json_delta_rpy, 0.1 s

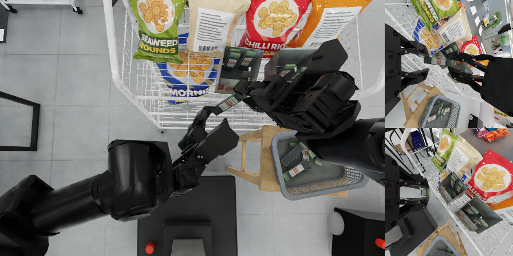R 442 -143 149, 29 22 -93, -61 -70 -36, 29. L 401 -88 100, 62 -44 -65, -68 -71 -18, 42. Camera 300 6 697, 11 -3 -99, -2 -100 3

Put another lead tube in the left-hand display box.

{"right": {"position": {"x": 1.5, "y": -1.0, "z": 1.5}, "rotation": {"roll": -1.3, "pitch": -1.0, "yaw": 0.9}, "grip": 0.19}, "left": {"position": {"x": -10.4, "y": 10.7, "z": 8.1}, "rotation": {"roll": -6.2, "pitch": 6.0, "yaw": -2.0}, "grip": 0.46}}
